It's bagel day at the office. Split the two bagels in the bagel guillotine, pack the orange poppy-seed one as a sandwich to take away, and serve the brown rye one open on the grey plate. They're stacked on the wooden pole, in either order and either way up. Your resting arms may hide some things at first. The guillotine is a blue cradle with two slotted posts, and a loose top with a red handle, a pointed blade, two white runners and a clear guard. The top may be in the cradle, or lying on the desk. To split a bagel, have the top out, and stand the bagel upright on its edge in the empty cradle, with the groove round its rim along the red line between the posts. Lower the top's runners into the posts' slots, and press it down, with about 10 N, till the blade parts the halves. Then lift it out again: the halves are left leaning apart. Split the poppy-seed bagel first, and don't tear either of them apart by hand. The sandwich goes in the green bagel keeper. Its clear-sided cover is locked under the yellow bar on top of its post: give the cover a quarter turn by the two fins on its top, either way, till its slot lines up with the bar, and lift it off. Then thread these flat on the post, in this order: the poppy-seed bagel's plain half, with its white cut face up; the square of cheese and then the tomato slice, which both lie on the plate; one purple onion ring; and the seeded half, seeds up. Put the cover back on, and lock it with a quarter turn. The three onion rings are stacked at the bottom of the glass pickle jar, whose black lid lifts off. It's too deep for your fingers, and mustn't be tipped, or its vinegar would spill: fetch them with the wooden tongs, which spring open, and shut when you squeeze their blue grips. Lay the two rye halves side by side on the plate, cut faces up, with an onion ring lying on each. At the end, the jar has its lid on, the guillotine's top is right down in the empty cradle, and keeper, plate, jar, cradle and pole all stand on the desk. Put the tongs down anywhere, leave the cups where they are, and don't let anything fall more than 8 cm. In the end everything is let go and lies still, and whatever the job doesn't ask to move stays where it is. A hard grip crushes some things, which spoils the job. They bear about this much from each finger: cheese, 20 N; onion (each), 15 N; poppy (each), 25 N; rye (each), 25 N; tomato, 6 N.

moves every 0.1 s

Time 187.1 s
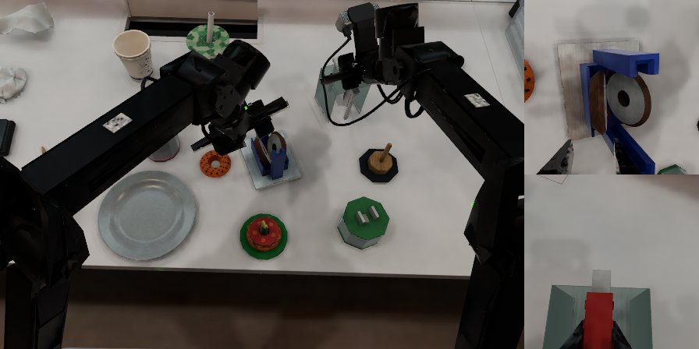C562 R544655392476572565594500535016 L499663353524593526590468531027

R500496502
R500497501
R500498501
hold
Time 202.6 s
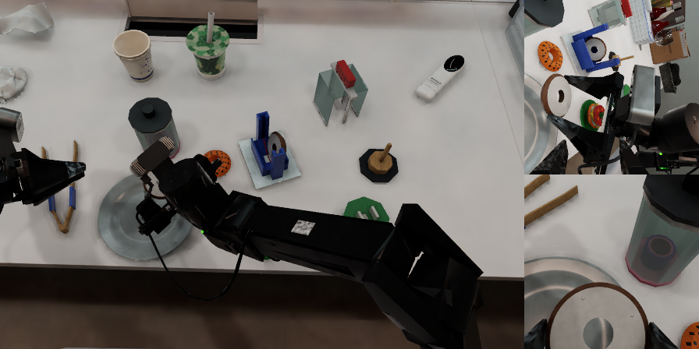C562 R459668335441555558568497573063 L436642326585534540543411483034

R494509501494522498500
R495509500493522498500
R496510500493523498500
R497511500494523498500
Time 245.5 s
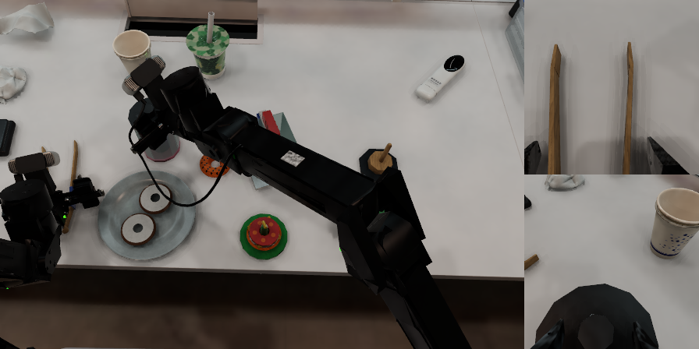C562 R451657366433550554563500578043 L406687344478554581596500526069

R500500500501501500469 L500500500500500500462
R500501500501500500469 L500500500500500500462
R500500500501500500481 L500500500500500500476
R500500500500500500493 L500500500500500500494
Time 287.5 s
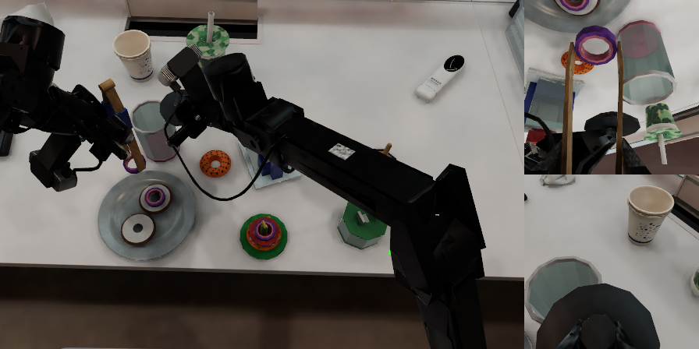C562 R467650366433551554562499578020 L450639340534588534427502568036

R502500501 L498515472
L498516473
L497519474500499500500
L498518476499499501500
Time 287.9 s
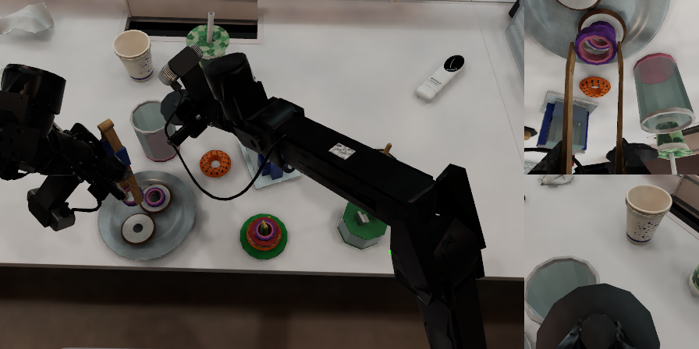C562 R467650366433551554563499578020 L450646328533588533427503568036

L499511486
L500511492
L499513493
L499513493
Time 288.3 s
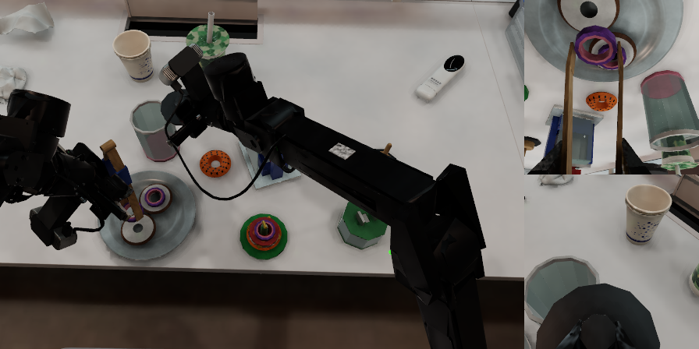C562 R467650366433551554563499578020 L449651324533589532427503568036

L500510495
L500508496
L500507496
L500507497500499500500
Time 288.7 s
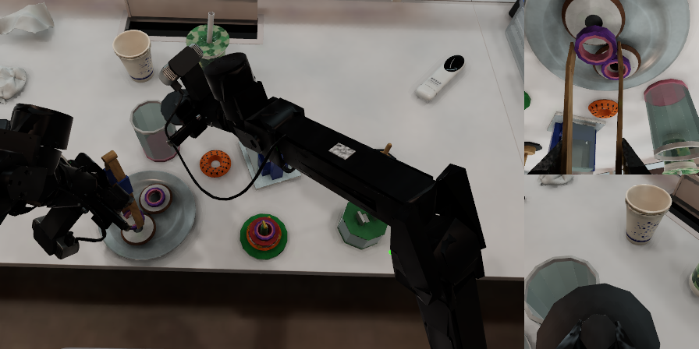C562 R467650366433551554563499578020 L449654322533589532427502568036

L500507497
L500507497
L500505497
L500502499
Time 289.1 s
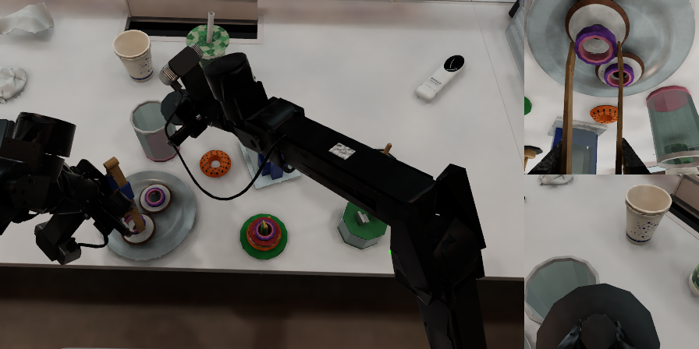C562 R467650366433551554563499578020 L449656321533589532426502568036

hold
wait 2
L500502500
L500504500501501500500
L500506500
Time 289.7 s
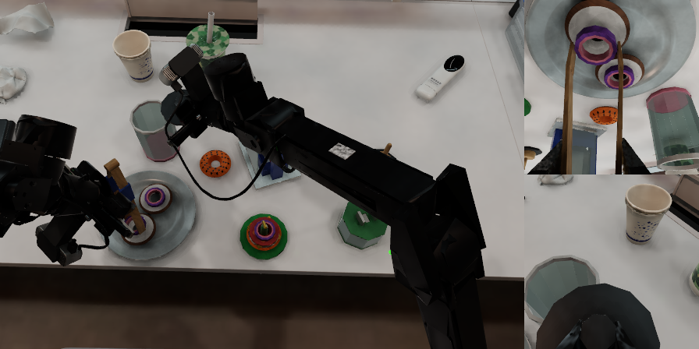C562 R467650366433551554563499578020 L449657321532589533426502567036

L500507501
L501507501
L501508500
L500508500
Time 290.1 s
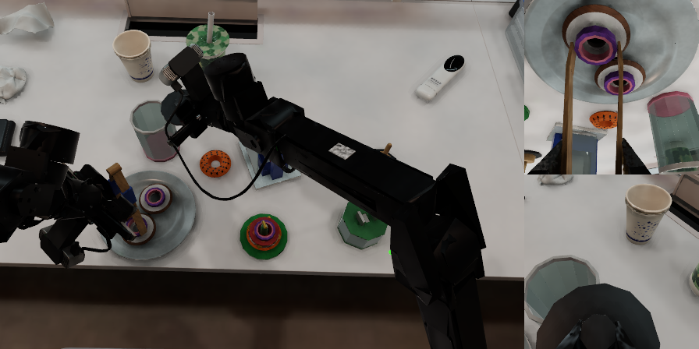C562 R467650366433551554563499578020 L449660321533589533427502568036

L500505500
hold
hold
hold
hold
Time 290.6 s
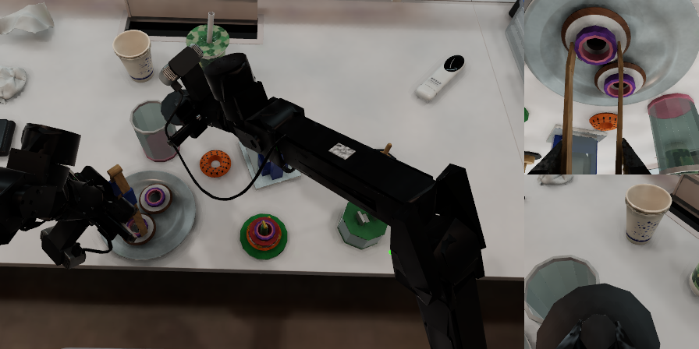C562 R467650366433551554563499578020 L449661321533589533427502568036

R485498500 L500500500499500500514
R470497501501501501490 L500500500499500500507
R468499500
R467510496 L500492500
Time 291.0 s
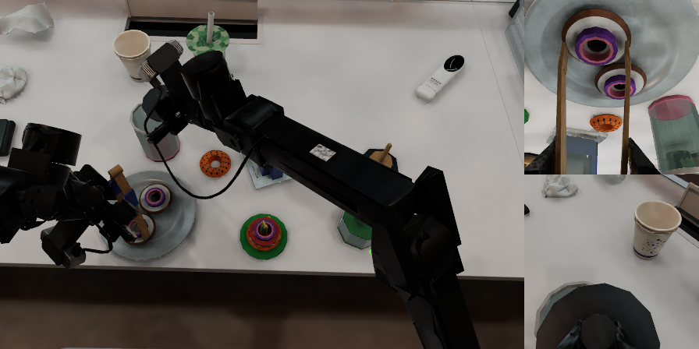C562 R458648366433549556563499578020 L449661321532589533427502568044

R467515500 L500485500
R477513502 L500487500
R491509501 L498489500503505504500
R498502500 L496488501507509508500
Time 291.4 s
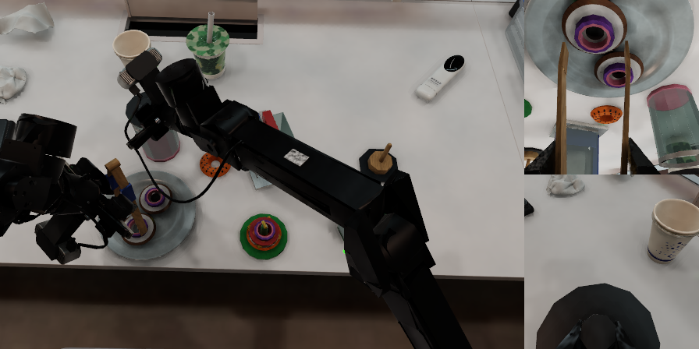C562 R451652366433550555563499577020 L449656321532589533429499570044

L492489504509512510500
L488493506510513511500
L486497506510514511500
L486498507511514511500
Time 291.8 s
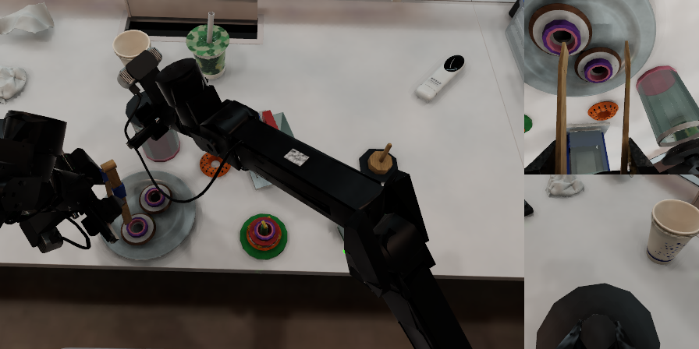C562 R451652366434550556564499577020 L445654323527588539443482580044

L487500508511514512500
R499502501 L487500509511514512500
R500502501 L491499506507509508500
L491499506507508507500
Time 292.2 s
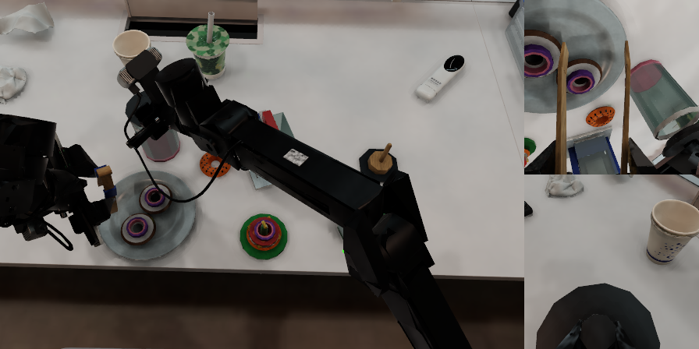C562 R451652366434550556564499577020 L442654325523587544457469584044

L491500505507509507500
L491500506507509507500
L492499506507508507500
L492498506507508507500
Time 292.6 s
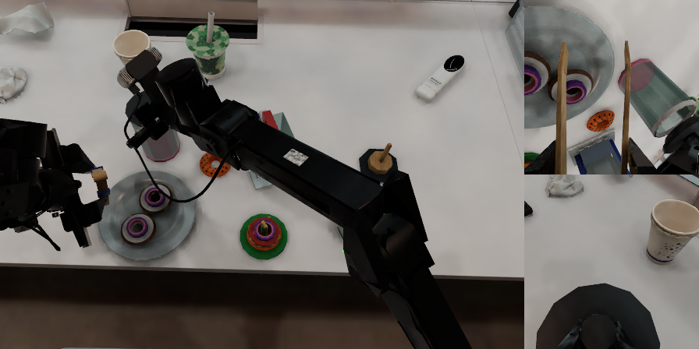C562 R451652366434550556564499577020 L439654327521585548470459586044

L492498506507508507500
L493498505506507506500
L496498503504504503500
L498498502
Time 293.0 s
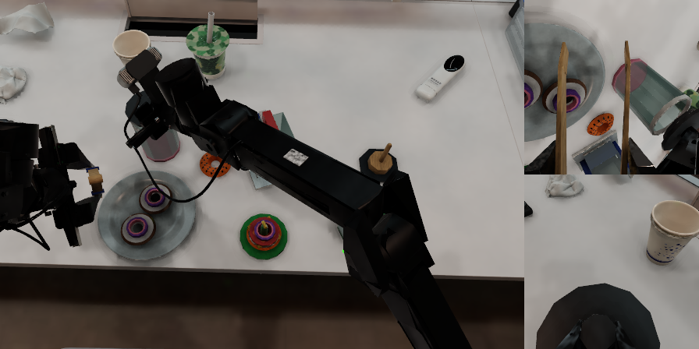C562 R451652366434550556564499577020 L437654328520584551478453585044

hold
hold
hold
R500502499500500501490
R499504499500501501490
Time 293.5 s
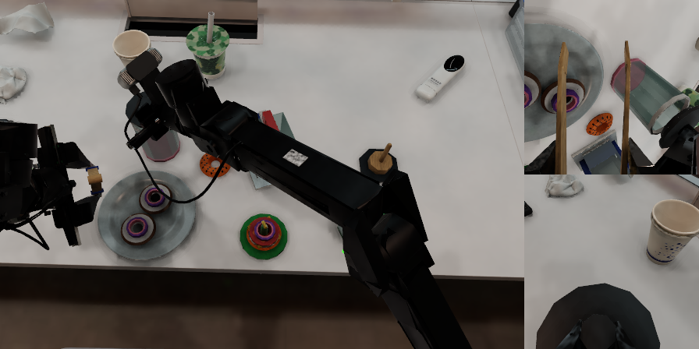C562 R451653366434550556564499577020 L437654328520583552478452585044

R499506499
R500505501
R500507500
R500508500
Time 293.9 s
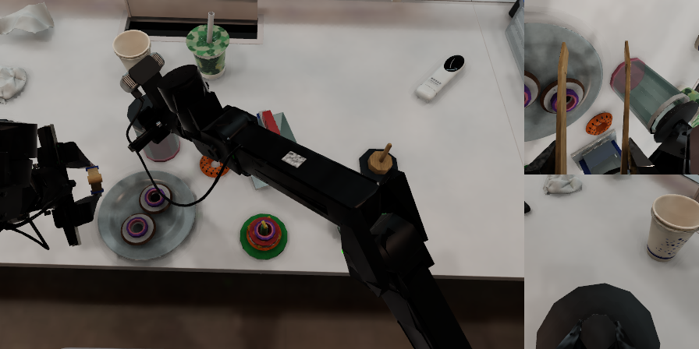C562 R451655366434549556564499577020 L437653328520583552478452585044

R500508501
R500506501
R500504500
hold
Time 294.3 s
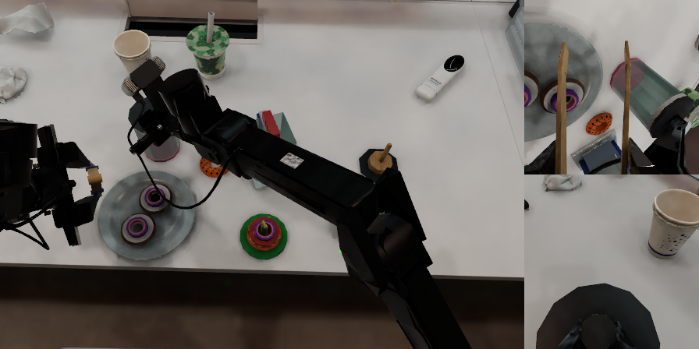C562 R451657366434549556564499577020 L437653328520583552478452585044

hold
hold
hold
R500500500500501500540 L497503502500502504500
R500500500500501500540 L494505503501505507500
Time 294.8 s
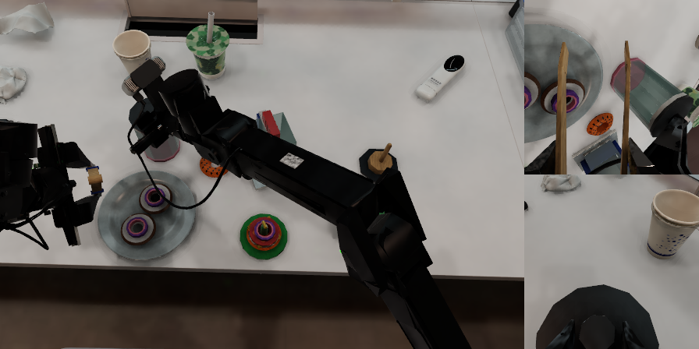C562 R451657366434549557565499576029 L437654328520583552480452585044

R505497495499500500540 L489508506503508513500
R511493489499500499533 L485510508504510517500
R517486484498504500520 L483511509504511519500
R521482481498509500508 L483510509504512519500
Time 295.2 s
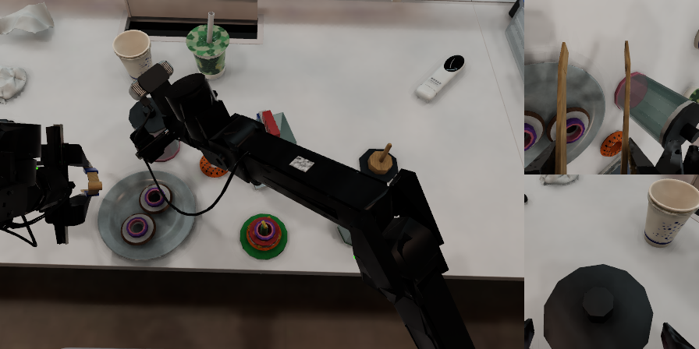C562 R456656362437551558567500574081 L432657330511584553502446584044

R522490481497515500500 L483509509504512519500
R521498481496519499500 L482509509504512519500
R521508483494521499500 L482509510504511519500
R522513484494522499500 L482509510504511519500
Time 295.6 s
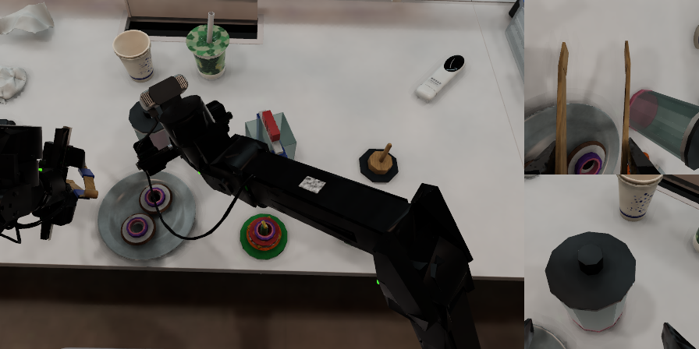C562 R463655356449554567580502560081 L427661333502583556523445581044

R522517486494522499500 L482508510504512519500
R522519487494522498500 L482508510504512519500
R521521489494522498500 L482507510504512519500
R520523490494522498500 L482507511505512519500
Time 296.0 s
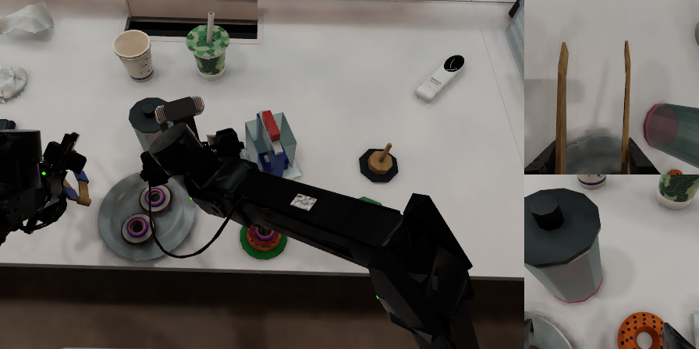C562 R470662351471560574594504533081 L420665336493580560549450572044

R520527492493522498500 L482507511505512520500
R519530492493522497500 L483508511505512520500
R518529496494523497500 L483508510504511519500
R518528498494523497500 L483507510504511519500
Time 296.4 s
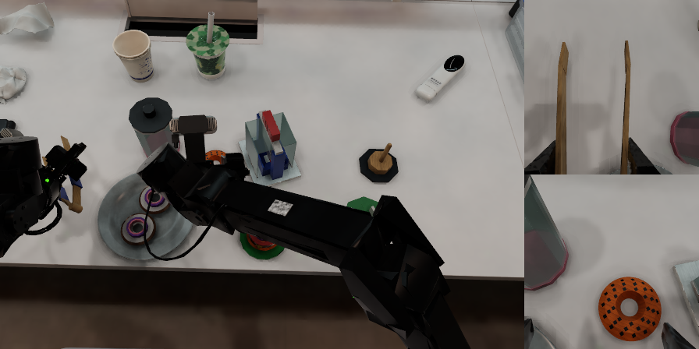C562 R475673349492566574600504507081 L415669339486575565569461560044

R517529504494522497500 L483508510505511519500
R516527508494522496500 L484508510505512520500
R513517506496515496500 L489504508504507513500
R512508501498508496500 L490504508504507513500
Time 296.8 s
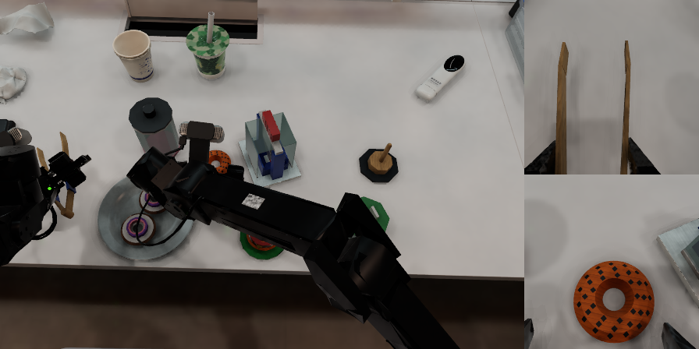C562 R477681350508571570599502487081 L411672341482569570582472550044

R508500500500503497500 L488508508504509515500
R506499501 L488511507504510517500
R505500500 L491508507505509515500
R506500500 L494505507504508513500
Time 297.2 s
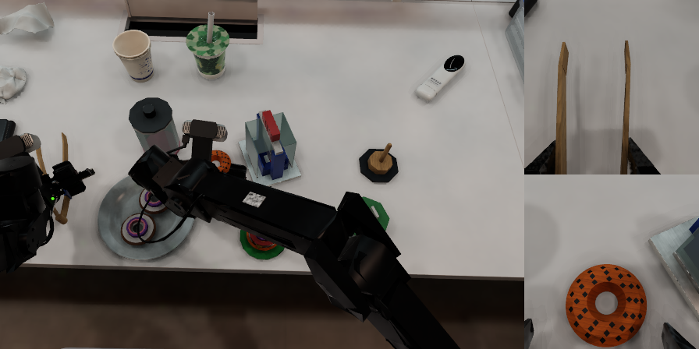C562 R479681351510571570599501485081 L407677343478563575592487538044

R504500500 L496501505503505508500
R503500500 L498501504503504506500
L499504503502504506500
L499506502502505507500
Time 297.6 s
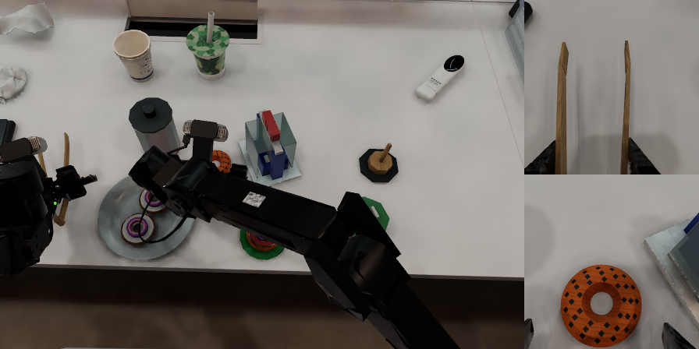C562 R480681351512571570599500484081 L406678343478560577594493533044

L498506503503505508500
L498505503503504507500
L499501503503503504500
L499498502502501502500
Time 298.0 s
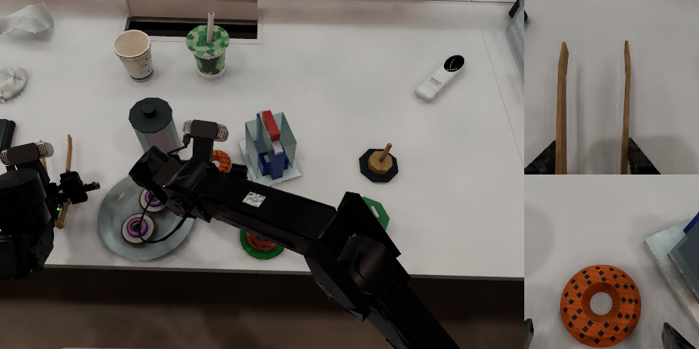C562 R480681351512570570599499484081 L406681344478557579596500527044

L500498502
hold
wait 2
L499499501
hold
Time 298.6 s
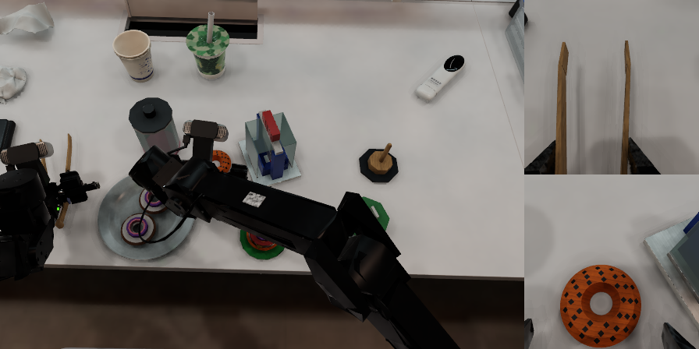C562 R480681351512570570599499484081 L406680344478556580596500527044

hold
L499504500
L499508500
L499510500
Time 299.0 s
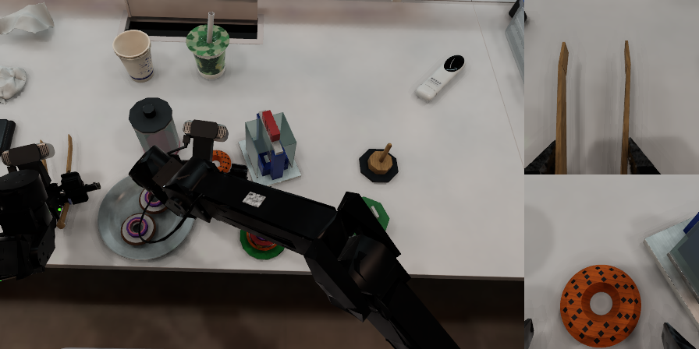C562 R480681351512570570599499484081 L406682344477556580596500527044

L500506499
L500505499
L500507499
L500509499
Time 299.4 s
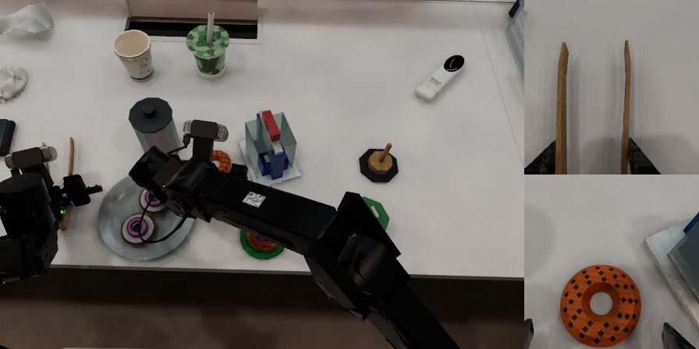C562 R480681351512570570599499484081 L406685344477556580596500527044

L500508499
L499505499
L500503499
hold
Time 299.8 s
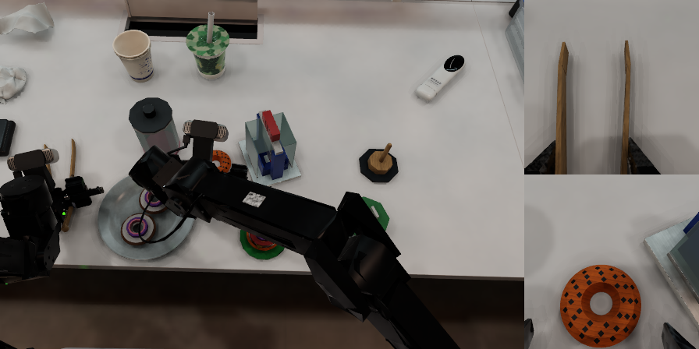C562 R480681351512570570599499484081 L406686344477556580596500527044

hold
hold
hold
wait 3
R501505505 L499500500500500500514
